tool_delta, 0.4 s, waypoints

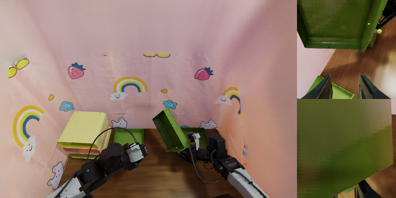R 166 688 296, -88 38 28, 47 62 63, 24. L -14 628 277, 72 41 56, 46 33 -83, 36. Camera 878, 1 72 69, 100 -2 0

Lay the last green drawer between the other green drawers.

R540447532525496529495 L500500500500500500501
